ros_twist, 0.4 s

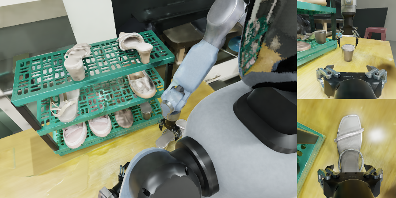R 310 -41 44, 0 0 -100, -92 -39 0, 93. L 211 158 70, 39 -87 -30, -91 -41 0, 99. Camera -70 266 887, 59 -29 -75, -44 -90 0

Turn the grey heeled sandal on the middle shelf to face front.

right_twist: {linear: {x: 0.002, y: -0.001, z: 0.000}, angular: {x: 0.01, y: -0.01, z: 0.00}}
right_gripper: {position: 0.024}
left_twist: {linear: {x: 0.000, y: 0.003, z: -0.003}, angular: {x: 0.01, y: 0.01, z: 0.00}}
left_gripper: {position: 0.100}
